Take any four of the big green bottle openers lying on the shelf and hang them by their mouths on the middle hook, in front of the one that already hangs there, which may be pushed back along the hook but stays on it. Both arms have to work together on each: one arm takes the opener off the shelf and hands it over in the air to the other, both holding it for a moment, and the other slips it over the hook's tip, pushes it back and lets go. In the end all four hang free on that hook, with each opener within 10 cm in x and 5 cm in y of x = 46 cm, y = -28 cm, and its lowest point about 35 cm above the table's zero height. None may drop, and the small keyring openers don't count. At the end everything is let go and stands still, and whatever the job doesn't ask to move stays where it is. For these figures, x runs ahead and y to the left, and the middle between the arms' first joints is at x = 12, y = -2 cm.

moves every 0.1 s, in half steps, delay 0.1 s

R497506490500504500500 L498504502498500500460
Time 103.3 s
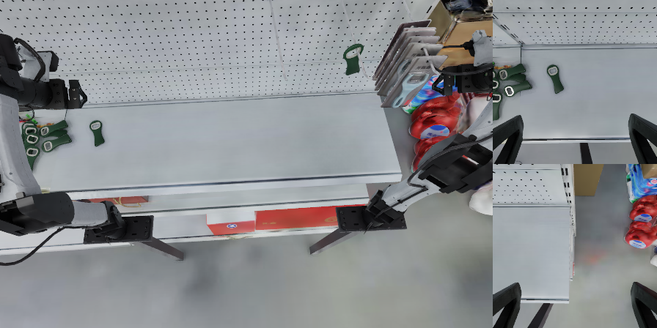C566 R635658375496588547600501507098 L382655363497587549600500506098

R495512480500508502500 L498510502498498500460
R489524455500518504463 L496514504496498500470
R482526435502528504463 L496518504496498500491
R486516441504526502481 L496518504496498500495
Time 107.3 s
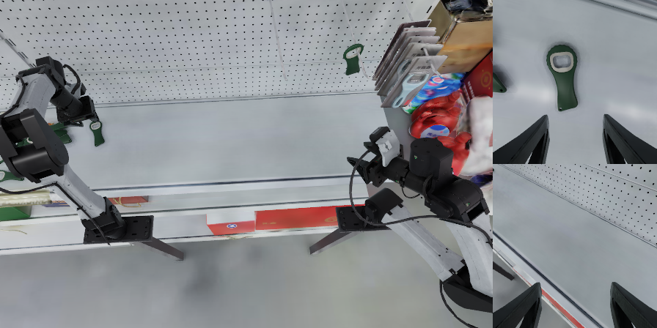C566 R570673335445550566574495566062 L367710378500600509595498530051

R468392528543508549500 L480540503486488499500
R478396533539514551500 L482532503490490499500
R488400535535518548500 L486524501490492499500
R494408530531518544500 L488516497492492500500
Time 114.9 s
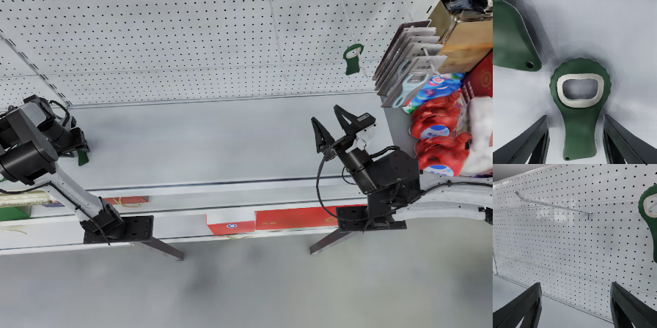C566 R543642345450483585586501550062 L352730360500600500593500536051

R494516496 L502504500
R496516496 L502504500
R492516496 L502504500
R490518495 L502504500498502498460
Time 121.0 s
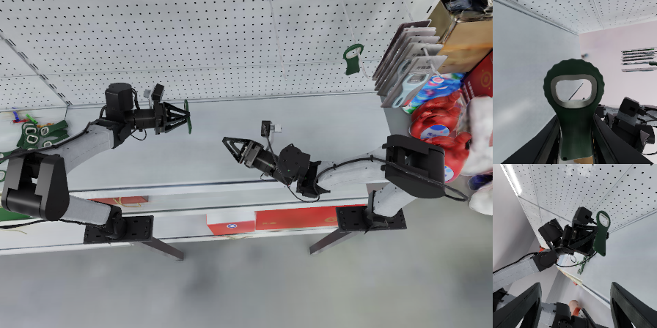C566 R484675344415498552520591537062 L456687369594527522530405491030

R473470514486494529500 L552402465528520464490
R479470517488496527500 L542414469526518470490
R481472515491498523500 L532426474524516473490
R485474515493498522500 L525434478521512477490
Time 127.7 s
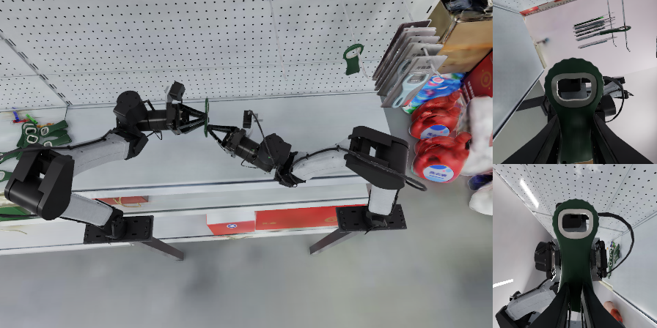C566 R472673352413488548499597523026 L472671358600500505501403475030

R526490472500496500523 L491498509
R525484480502498502516 L491498511
R527484482502500504505 L494500508
R529486482 L496500506
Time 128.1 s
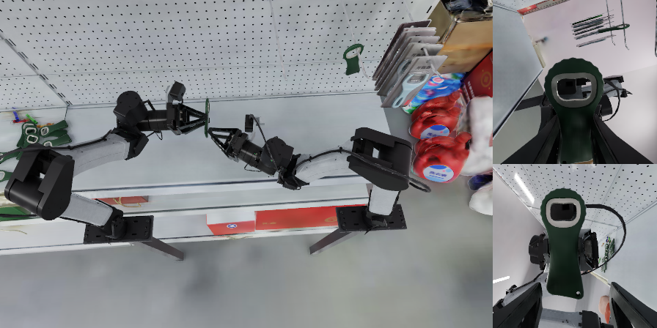C566 R474675349412490546501598522061 L472670357600500504501403475030

R527488482 L496500506
R525480486 L496500506
R521474489503500508500 L498500504
R519472489503500508500
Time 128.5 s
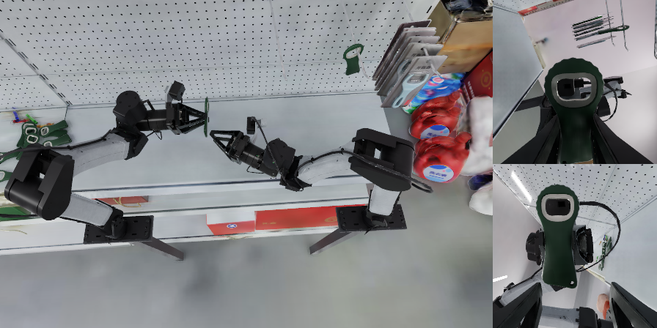C566 R475677348412492546502598522061 L471670358600500505501403475030

R519474489501500508500
R519474491502502506500
R514476493502502506500
R508484495
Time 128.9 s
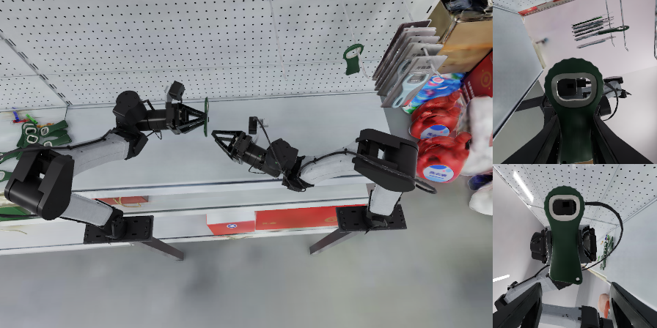C566 R476675347411490545501598522061 L471670358600500505501403475030

R504498500
R502506502
R502506504
R502504502
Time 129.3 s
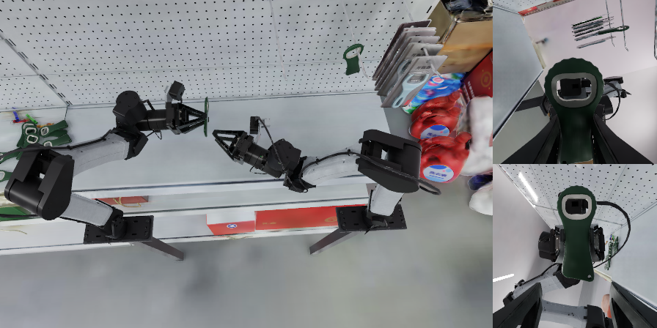C566 R477673347412488545498597523061 L471670358600500505501403475030

R500504502
R500504502
hold
hold
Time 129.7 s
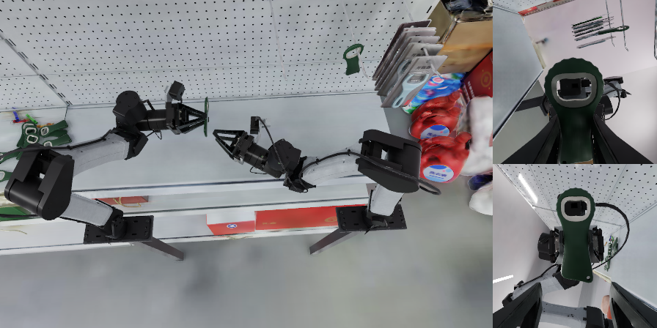C566 R477673347412488546499597523061 L471670358600500505501403475030

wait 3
R486502503500506500500
R474502506502510502500
R465502510502514502500
R465506510502512500500
R473506514502510500500
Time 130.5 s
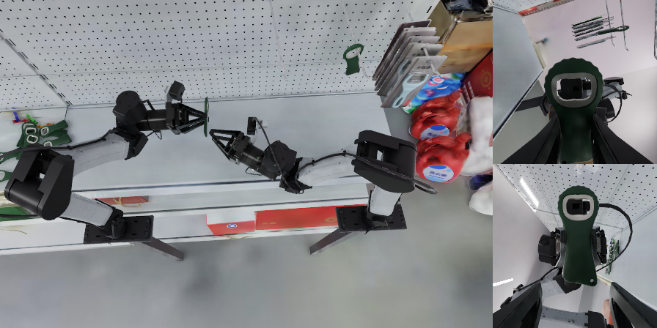C566 R474672347414487549498597523061 L471670358600500505501403475030

R477504517502508500500
R475504516
R475508514
R475510514
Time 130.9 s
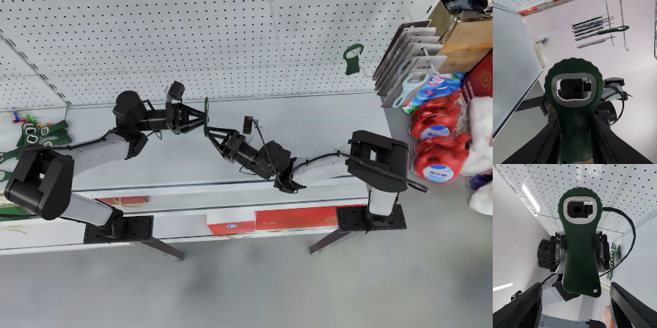C566 R472671348416486552498597523061 L471670358600500505501403475030

R475512512
R481514513
R485516511
R489518509
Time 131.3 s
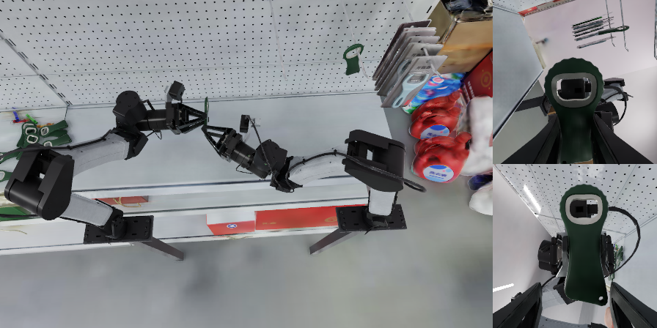C566 R470670349416485552497597523061 L471670358600500505501403475030

R489516509
R489516509
R489516509
R492514507
R496510506
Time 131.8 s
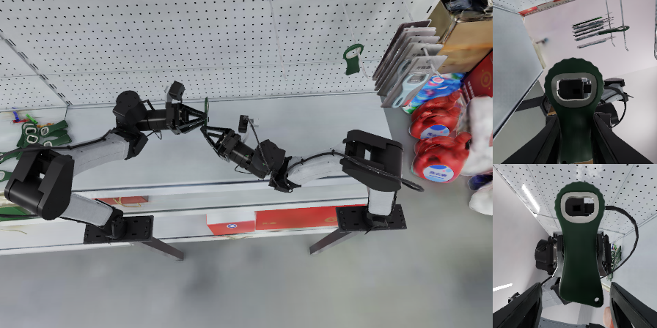C566 R469672349416486552498597523061 L471670358600500505501403475030

hold
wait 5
R502498504
R503498508
R503498508
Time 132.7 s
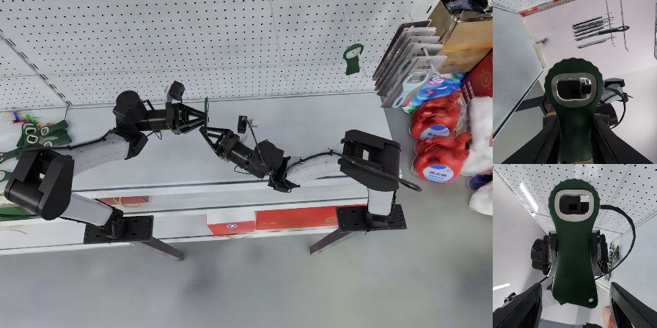C566 R468673350416487552500597524061 L471670358600500505501403475030

R502498506
hold
hold
R500498498500500500460
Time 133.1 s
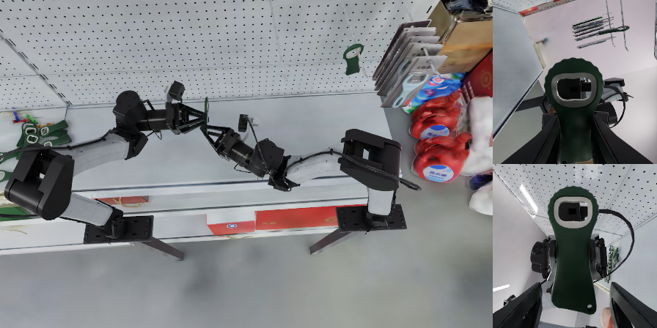C566 R469673351416487553500597524061 L471670358600500505501403475030

R500498498500500500460
R500498498500500500460
R500500498500500500465
R500500500500500500465
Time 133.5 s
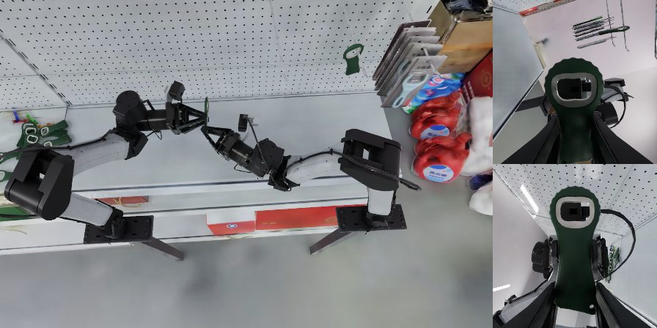C566 R469672351416486553499597524035 L471670358600500505501403475030

R500500500500500500465
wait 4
L500500500500500500524
L500500500500500500524
L500500500500500500521
hold
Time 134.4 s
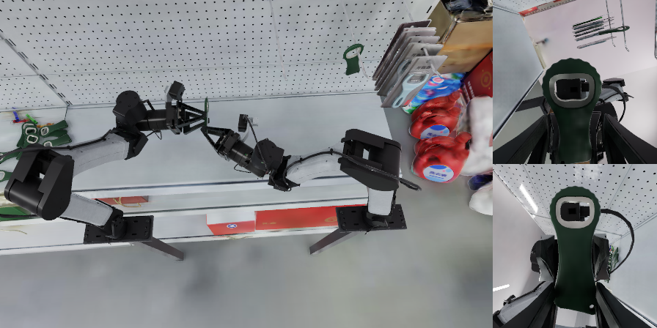C566 R469673351416487553500597524035 L471670358600500505501403475052

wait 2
R508496499 L488500501
R514496499 L476500504
R530492498504504498490 L453502519504490502500
R546488497508506497490 L438506530506482506500
R562476496516510495490 L433514544507474512500
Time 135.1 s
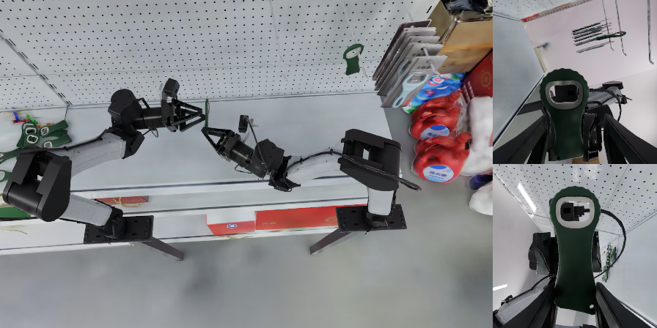C566 R470675350416489553502597524035 L467668361600499510502404473052

R572454494520514495490 L437526552509468517500
R560452498518512499490 L457532543503474516500
R560452498522514497490 L455536549505472518500
R562460498524516494490 L448532557507468520500
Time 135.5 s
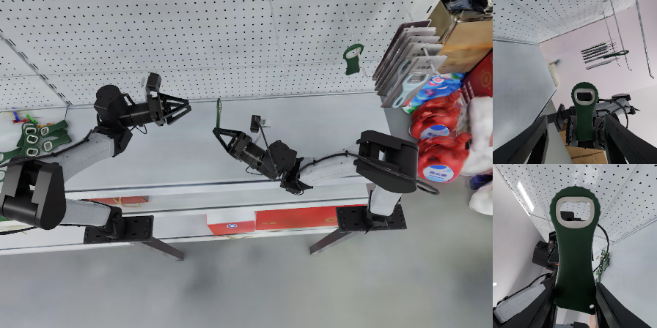C566 R478672350418488556508595531035 L458669368597504524511405470052

R558470498522516493490 L449522553509470519500
R562462498522516493490 L441520554511470523500
R564458496524516494490 L435522552510470525500
R563462494522516493490 L435524550508472525500
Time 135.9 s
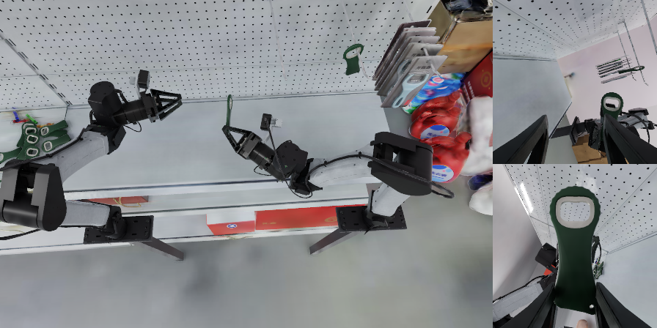C566 R485669350421487560515591540035 L450672375592511538523408469052

R563464494524516494490 L431528548508472527500
R561468492525516492490 L427532544506472528500
R561472490523514489490 L425532541506474528500
R561466488523514491490 L421532539504474530500
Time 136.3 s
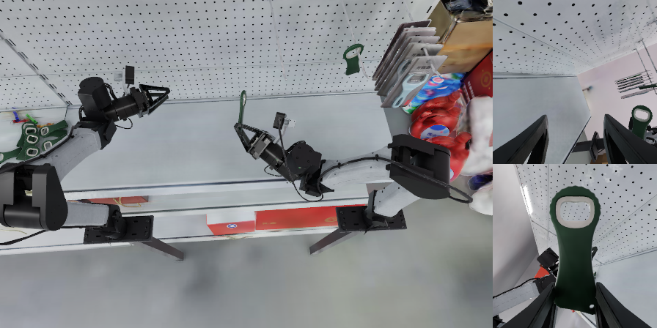C566 R494665350425484564524585548035 L439675383583519553538412471052

R561466488523514491490 L418532535504476530500
R559474488523514489490 L416534535502476532500
R557480490523514487490 L412538531500478532500
R557480490523514487490 L412540527498480534500
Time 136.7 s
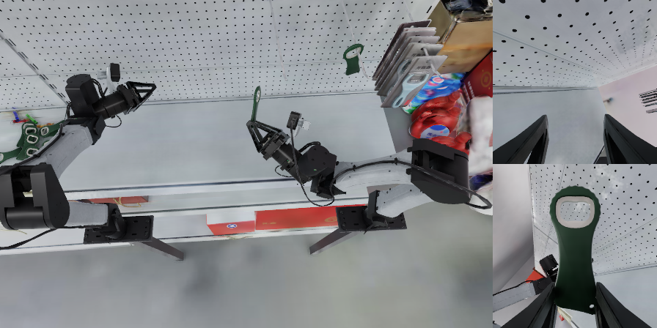C566 R502660350429480567531578555035 L426678389571528564553419476052

R557478488521514487490 L410546524496482534500
R543484489517510491490 L435544516494488526500
R541486489517510491490 L433548512490490525500
R543494491517512487490 L427548510490490527500
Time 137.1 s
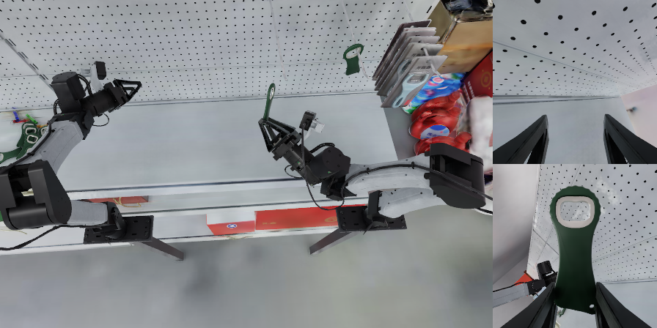C566 R509656349433476570538571560035 L414681392560536572566427481052

R551490489519512487490 L411548513490486529500
R545484489515510491490 L429542508490490525500
R543484489515510491490 L432546502488492525500
R543492491515510487490 L428548500486492527500
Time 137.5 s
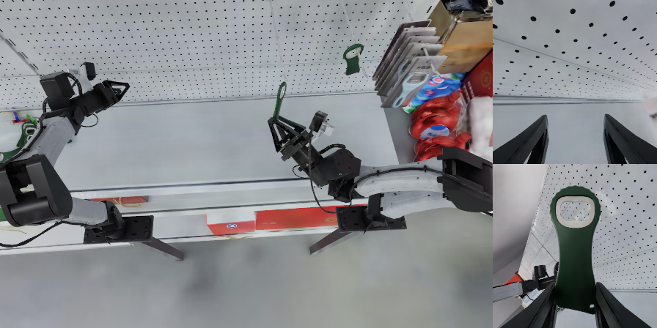C566 R515653348436473572544564563035 L402684394549544575576435488052

R547498489517512485490 L412550501484490529500
R539500490515510487490 L428546498487492523500
R539498492515510487490 L430548494485496523500
R541498491515510485490 L429550488482496525500
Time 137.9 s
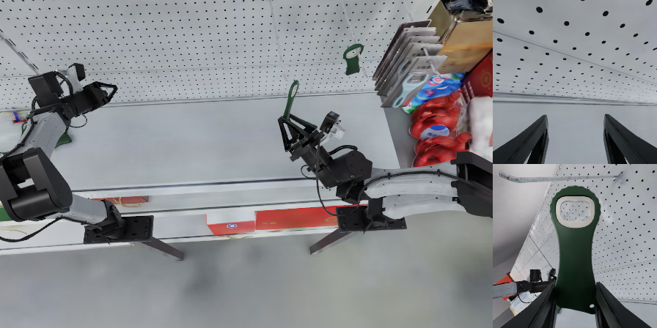C566 R521651348439470573551556565035 L390688395539552576583445496052

R549494491517512485490 L415550489480494527500
R541496493515510487490 L431544488483496523500
R536500494515510485490 L433546484481498523500
R536504494515512483490 L429550478479500523500
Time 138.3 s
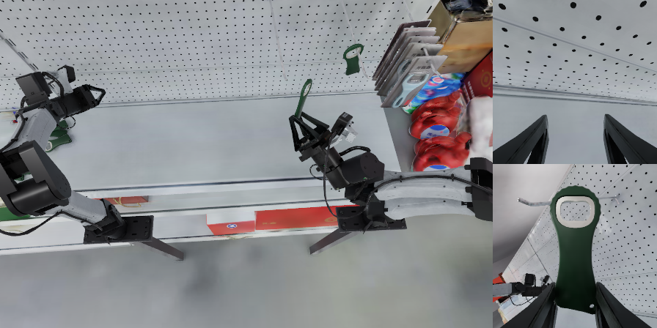C566 R528647346442466574556549567035 L378692394528560575589455503052

R544504495515514483490 L415552475476498525500
R538502496513510487490 L431548478479500519500
R538502496513512485490 L436548472477502519500
R536506496515512483490 L434548468475502518500
